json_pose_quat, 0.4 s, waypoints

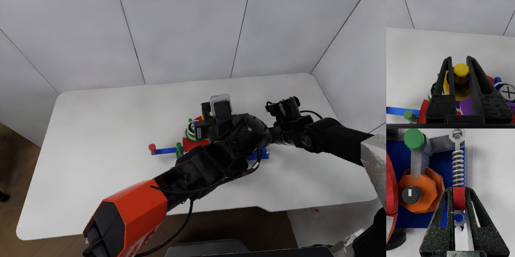R 380 -222 90, 50 3 -86, 5 -100 0, 9. L 378 -9 253, 96 14 -26, 14 -99 0, 13. Camera 73 61 688, 51 -5 -86, -9 -100 0
{"right": {"position": [0.380, -0.222, 0.090], "rotation": [0.008, -0.965, -0.022, -0.261], "gripper": 0.009}, "left": {"position": [0.378, -0.009, 0.253], "rotation": [0.044, -0.791, -0.054, -0.608], "gripper": 0.013}}

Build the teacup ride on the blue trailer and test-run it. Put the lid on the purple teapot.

{"right": {"position": [0.380, -0.223, 0.090], "gripper": 0.000}, "left": {"position": [0.378, -0.046, 0.232], "rotation": [0.030, -0.793, -0.017, -0.608], "gripper": 0.000}}
